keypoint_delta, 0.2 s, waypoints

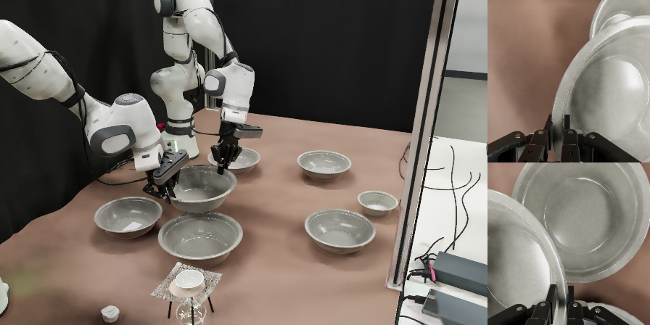R -223 696 1222, 20 95 22, -64 30 -71, 15. L -71 693 1397, -21 95 -22, -65 -30 -70, 14. Camera 860, 0 43 90, 100 0 0

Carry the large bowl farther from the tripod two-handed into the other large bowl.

R511500453484506491506497511 L500506461516504506496495488
